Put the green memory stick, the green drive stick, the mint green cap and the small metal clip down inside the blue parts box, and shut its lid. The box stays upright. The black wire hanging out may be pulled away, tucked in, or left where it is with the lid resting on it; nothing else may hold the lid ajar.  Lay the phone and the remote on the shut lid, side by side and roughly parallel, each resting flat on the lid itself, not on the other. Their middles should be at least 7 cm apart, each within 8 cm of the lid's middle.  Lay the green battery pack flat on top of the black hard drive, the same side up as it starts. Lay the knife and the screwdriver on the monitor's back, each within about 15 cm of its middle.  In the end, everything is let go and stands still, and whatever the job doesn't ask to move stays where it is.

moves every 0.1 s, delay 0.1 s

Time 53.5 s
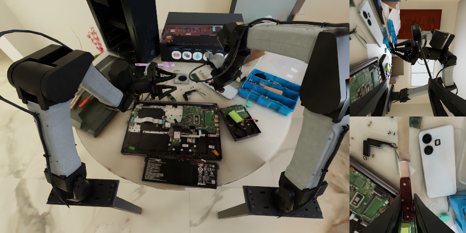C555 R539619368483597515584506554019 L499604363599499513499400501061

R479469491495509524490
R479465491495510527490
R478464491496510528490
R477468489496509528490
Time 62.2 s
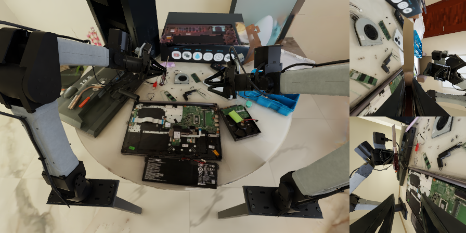C555 R527602357412538529542590508043 L486604380590540513542412480013

R515513494496499483500 L463513495497505517490
R514512494496499486500 L459516496497505518490
R513512493495500488500 L457518496496505520490
R511509494496500491500 L462515497496505517490
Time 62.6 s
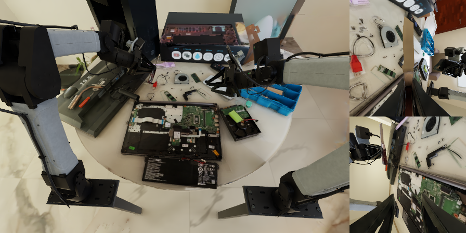C555 R529603357418550527554584509043 L475605385582556514557422474013

R509507495496500494500 L459513497497504518490
R507506496496500496500 L457513497496504519490
R506504497496501498500 L462511497496504516490
R505503497496501499500 L459511499497504517490
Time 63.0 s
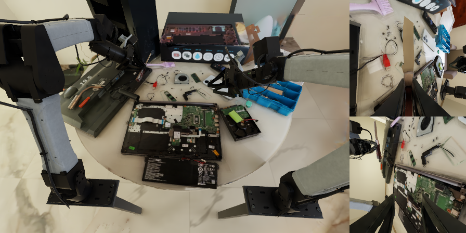C555 R530604356420554526558581509043 L463606390571569515570436468013

R505504497496501499500 L457512497496503518490
R504503498497501499500 L462511497496503516490
R502502499 L459511498496503517490
L457511499497503518490
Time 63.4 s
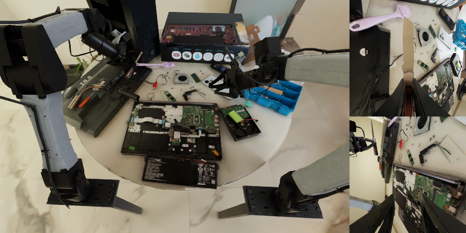C555 R532605356421555526559581506043 L452607394558579517579450463013

L461510497496503516490
L458510498496502517490
L456510499497502518490
L461510498496502516490
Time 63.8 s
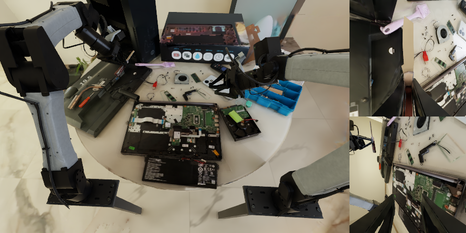C555 R532605355421556525559581506043 L440608399544588521585467459013

L458510498496502516490
L456510500497503518490
L461510498497502516490
L459512499497502516490
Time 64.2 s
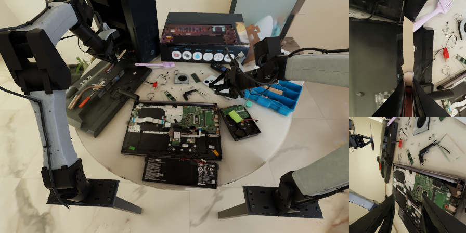C555 R532605355421556525559581506043 L429609404528593525589485456013

L460514499497502516490
L468513498496501512490
L476520494495501509490
L483523493496500506490
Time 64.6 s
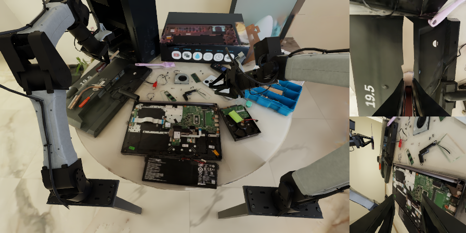C555 R532605355421556525559581506043 L420611406515595526589498454013

L487526493496500504490
L490520492496499502490
L492511495
L493509495
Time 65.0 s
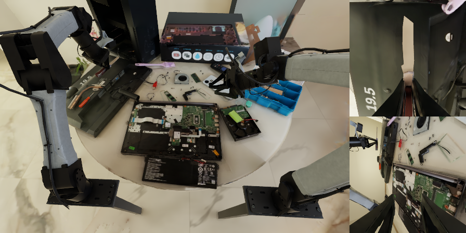C555 R532605355421556525559581506043 L418618406512596525588501453013

L494511492497499499490
L495509490497499499490
L495509490497499499490
L495508490497498499490
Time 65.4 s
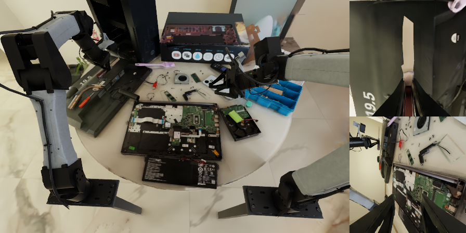C555 R532605356421556526559581506043 L418622406512596525588501453013

L495506491497498499490
L495502492498498499490
L495500491497498499490
L495500489497498499490
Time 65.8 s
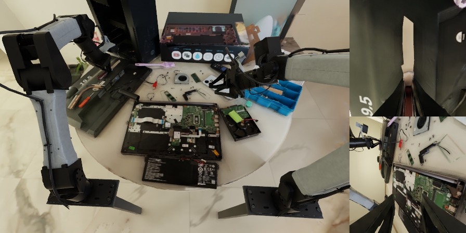C555 R532605356421556526559581506043 L418624407512596525588502453013

L496499489496498499490
L495499489496498499490
L495499489496498499490
L496499489496498499490
L496499490497498499490
L496499492497499499490
L499499493
L502498497
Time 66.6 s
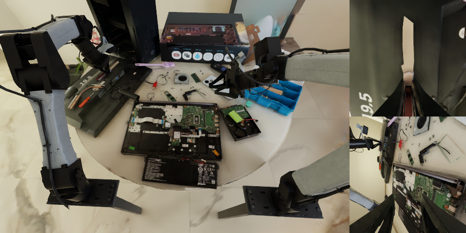C555 R532605356421556526559581506043 L416624405512597523589500454013

L504497500
L504497502
L504497503
L504497504
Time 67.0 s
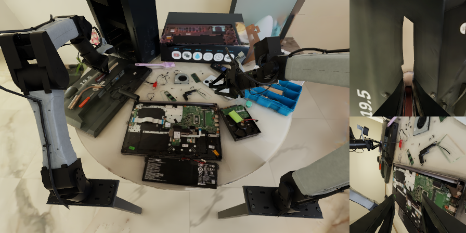C555 R532605356421556526559581506043 L415624404512597522589499454013

L503497504
L501497503
L500497503
L500497503
L501497502
L501497502
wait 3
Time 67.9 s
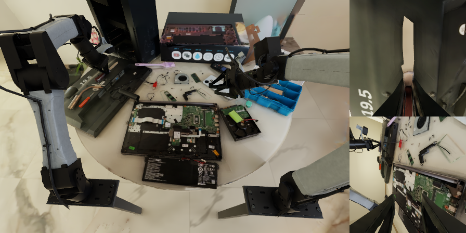C555 R532605356421556526559581506043 L415624404512597522589499454013

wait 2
L501500500500500500518
L500500500500500500518
L500500500500500500515
hold
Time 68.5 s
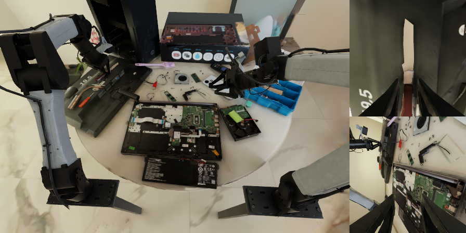C555 R532605356421556526559581506043 L415623404512597522589499454029

hold
hold
L501491499
L501481499
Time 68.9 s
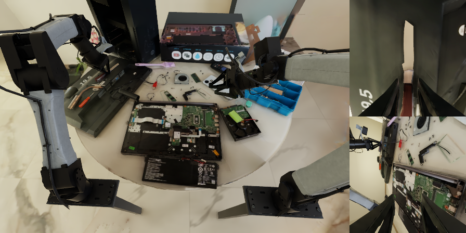C555 R532605356421556526559581506043 L415623404512597523589500454029

L503473494500504500500
L505473486499508500500
L509485473497516499500
L513492466497522499500
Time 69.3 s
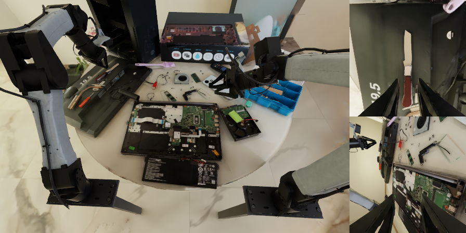C555 R532605356421556526559581506043 L416613403513596525587501450029

L515501461497527499500
L516506462498529499500
L516509465499530499500
L516508467500530498500
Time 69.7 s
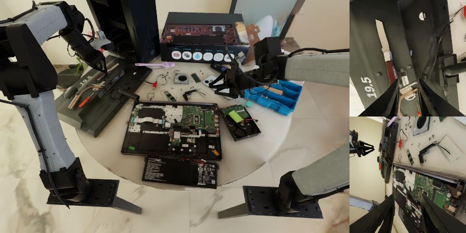C555 R532605356421556526559581506043 L421612390519597517571498430029

L516507468501530498500
L516506467501531498500
L516506467501531498500
L517507466500531498500
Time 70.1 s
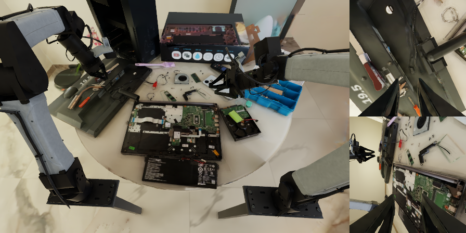C555 R532605356421556526559581506043 L425611381525596513549499413029

L516508464500531498500
L516508462499530498500
L516507461498530498500
L516507461498530497500
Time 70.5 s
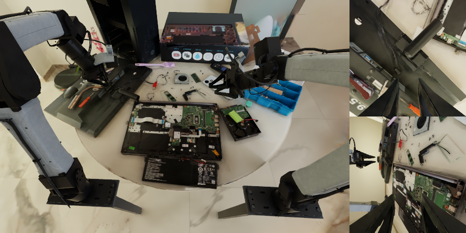C555 R532605356421556526559581506043 L429611371528596508523502403029

L517508459497530497500
L516509457496530497500
L517511455496530497500
L518514454496530497500
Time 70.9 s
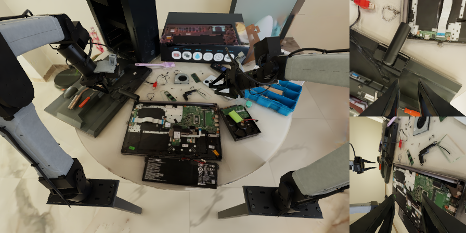C555 R532605356421556526559581506043 L434611361530596501494503400029

L519521454496528498500
L519525457496524498500
L513522470496517498500
L510523479497511498500
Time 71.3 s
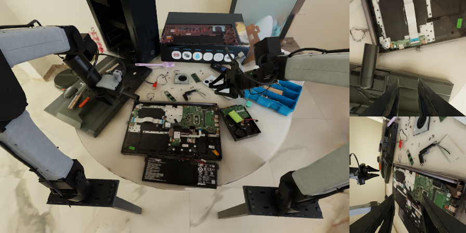C555 R532605356421556526559581506043 L440616348529595491469501405029

L509524485498507498500
L509526483497505499500
L509523485497504499500
L507518489498503499500
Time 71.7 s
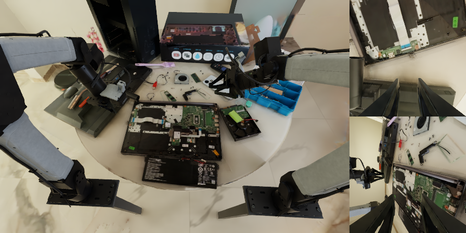C555 R532605356421556526559581506043 L442622345529595490464501407029

L505516490498501499500
L504515490497501499500
L504515489496500499500
L504516489496500499500
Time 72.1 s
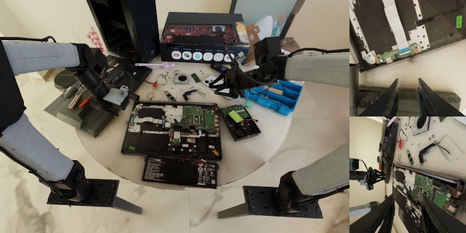C555 R532605356421556526559581506043 L443624344529595491462503407029

L504516488495500499500
L504516488495499499500
L503513489495499499500
L502511489495499499500
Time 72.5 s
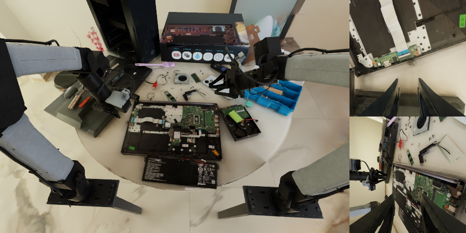C555 R532605356421556526559581506043 L444627343529595492461504408029

L501509490495498499500
L501508490495498499500
L501508489494498499500
L501508489494499499500
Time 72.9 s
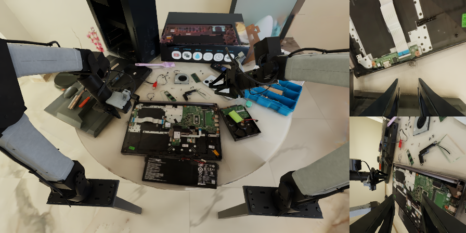C555 R532605356421556526559581506043 L444627343529595492462504408029

L501507490495499499500
L500506493496499499500
L500504495496499500500
L500503497
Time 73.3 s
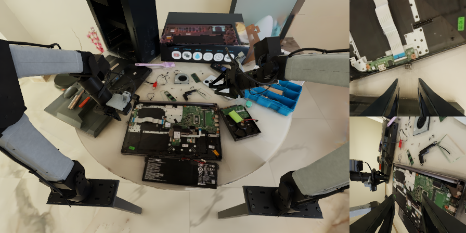C555 R532605356421556526559581506043 L445628341530595490462502407030

L500503498
L499502499
hold
hold
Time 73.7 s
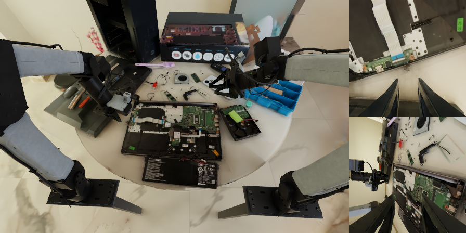C555 R532605356421556526559581506043 L444629341530595487463499407030

hold
hold
L500499502
L500499502
hold
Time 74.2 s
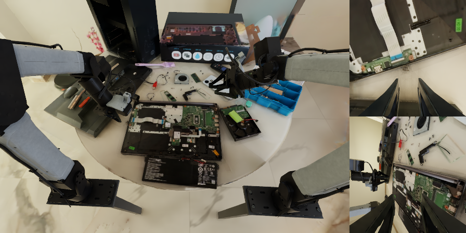C555 R532605356421556526559581506043 L444629341530595487463499407030

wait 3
L502502500501498500500
L504505500501495500500
L506508500501492500500
L507511499501491500500
L507512499501491500500
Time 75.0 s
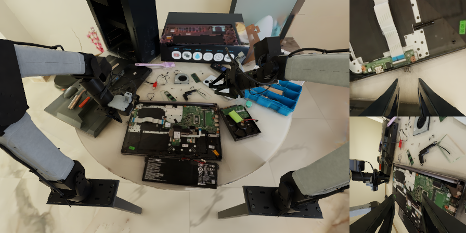C555 R532605356421556526559581506043 L446631340530595488468498405030

L505511501502493499500
L504510502502494499500
L503510503502496499500
L503510502502497499500
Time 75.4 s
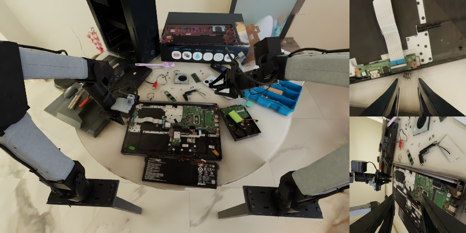C555 R532605356421556526559581506043 L446633340530595490473498404030

L503512501
L503512499
L502509499
L502506499
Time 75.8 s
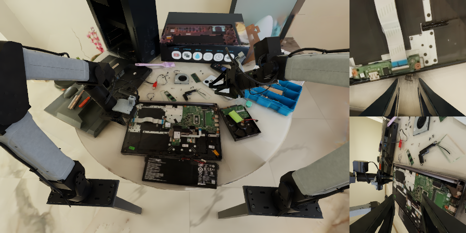C555 R532605356421556526559581506043 L447636341531595491474499403030

L502504499
L502504499
L502504498
L501503499
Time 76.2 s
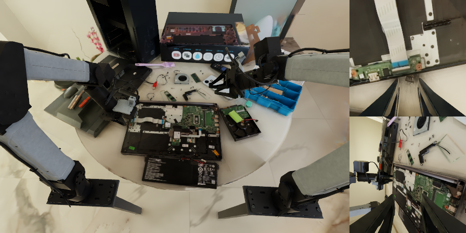C555 R532605356421556526559581506043 L447636341531595492474500403030

L501502499
hold
hold
hold
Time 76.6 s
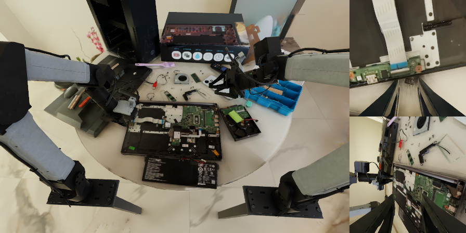C555 R532605356421556526559581506043 L447637341531595492475500403030

hold
L500501500
L500502499
L500502500
L500502500
L500502500
L500502500
L500502500500500500471
L500502500500500500471
L499502500500500501488
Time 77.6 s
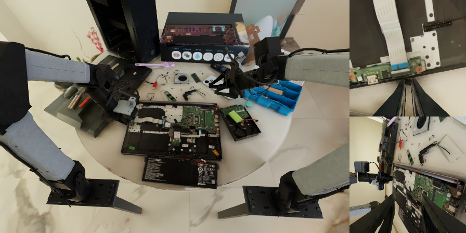C555 R532605356421556526559581506043 L447637341532594492475500403011

L499502500500500501490
L499502500500500501490
L499502500500500501490
L495494500
L491486500500501501490
L489485501500506501490
L488484501500510501490
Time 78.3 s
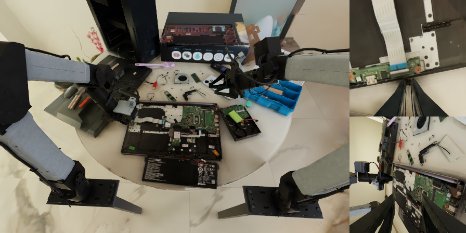C555 R532605356421556526559581506043 L447636340532594490474499404011

L487486503501514501490
L487490501501516501490
L487493499500516501490
L486494498500516502490
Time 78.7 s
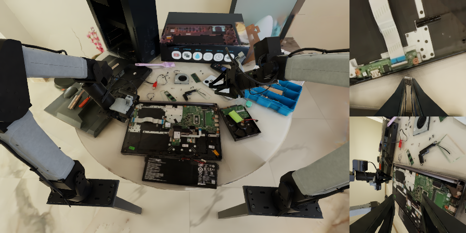C555 R532605356421556526559581506043 L445634341531594488462500407011

L487496499500513502490
L489499500500510502490
L491502500500507502490
L492503500500504502490
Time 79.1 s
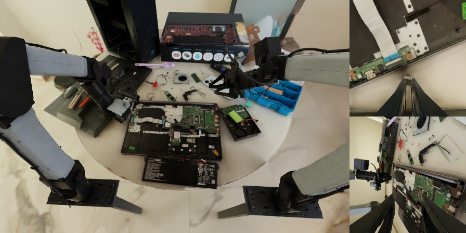C555 R532605356421556526559581506043 L444635340531594484453500411011

L492502501501503502490
L492500502501502502490
L492499501501502502490
L492499500
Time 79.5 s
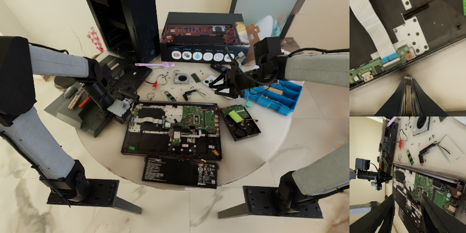C555 R532605356421556526559581506043 L444636341531594484452500412011

L493499500501501503490
L493499500
L494498500
L495498500
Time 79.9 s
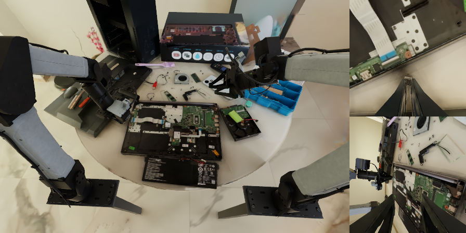C555 R532605356421556526559581506043 L442636341529594484452500412011

L497498500
L499497499
L500497499
L501497499
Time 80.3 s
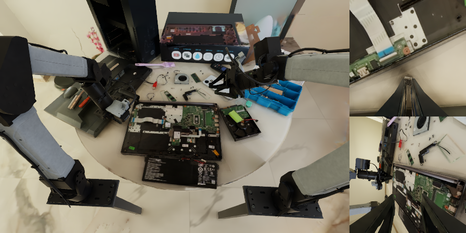C555 R532605356421556526559581506043 L442636341528595484451500413011

L501497500
L501497500
L501497501
L501498501
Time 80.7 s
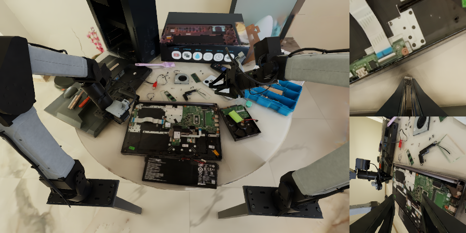C555 R532605356421556526559581506043 L441636340528595484451499413011

L501499501
hold
hold
L501500501500500499514
L501500501500500499513
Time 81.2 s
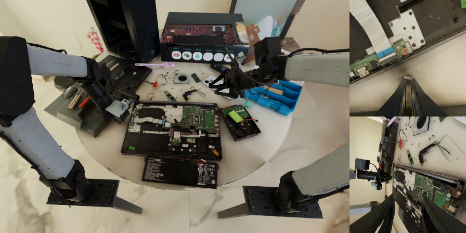C555 R532605356421556526559581506043 L441636340528595484451499413012

L501500501500500499511
hold
hold
hold
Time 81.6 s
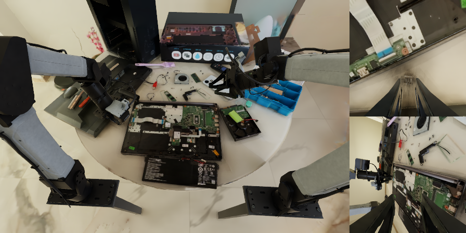C555 R532605356421556526559581506043 L441636340528595484451499413023

R495501502501498496500 L501490501
R491502503502496493500 L501480501
R485503507504493488500 L501466500
R479504508505490484500 L501457498
R483505506504492486500 L500463495
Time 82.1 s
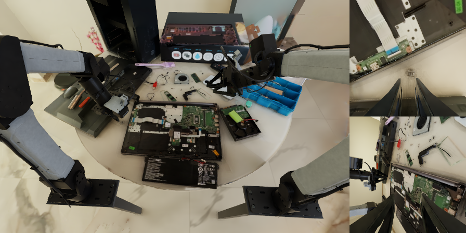C555 R528605358424561523564576511043 L442627343528595486451502413023

R485507505504492484500 L496464494497495499500
R486509504504492482500 L491465493496489499500
R487507504504492484500 L490469495497488499500
R484507505504491482495 L488473498498483498506
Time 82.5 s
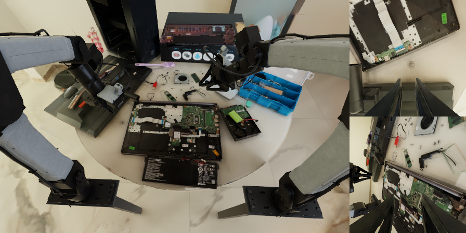C555 R521606361432570520573565520043 L439616344529595489457503410023

R484509505504490480495 L486480499497479497506
R480510508505489477500 L483484502497474496507
R479511506506488476500 L483486505499472496500
R481512505505488475500 L484486506500472496506
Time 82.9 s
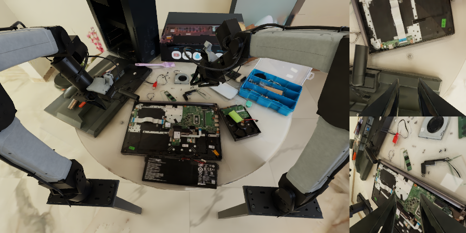C555 R513608364443581517581550532038 L434611344533594495477503403032

R484512506505489475500 L485486508501472496500
R484512507505489474495 L484487509501472496506
R485513506505489474495 L483487510501472496500
R483517506505488474495 L483487512502472496505
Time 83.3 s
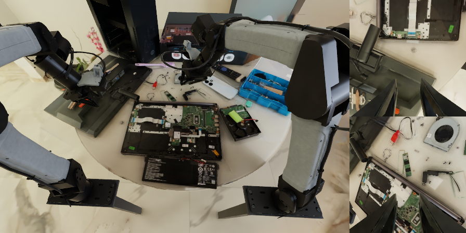C555 R505610369459590517585530544034 L428607345536593504504503400039

R484521506504488474500 L482487514503471496500
R485526507503490476500 L482486515504471496506
R486530506503491478500 L481485516504471496505
R490535505502493482500 L481485516504471496506
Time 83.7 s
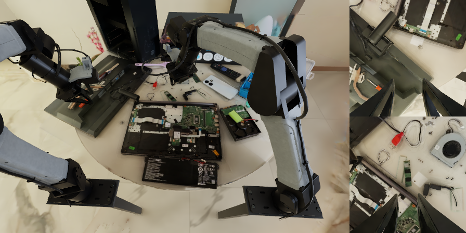C555 R495616373475595518583511555032 L421603347536592514531503405046

R491538505501495485500 L480485517504471496500
R494535505500497489500 L480485517505471497505
R495530505500499493500 L479484518505471497500
R499517501500499495500 L479483518505471497506
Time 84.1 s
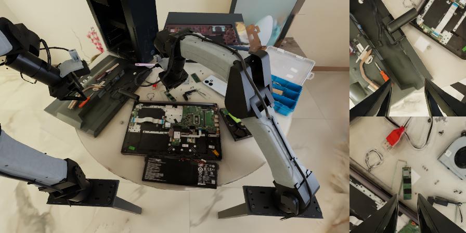C555 R492628375484597517581503558032 L416600349533591525555502417052

R499507500501499497500 L478483519505471497500
R499500500 L477484518505471497506
L476483518505471498500
R498499500 L475483518505470498505
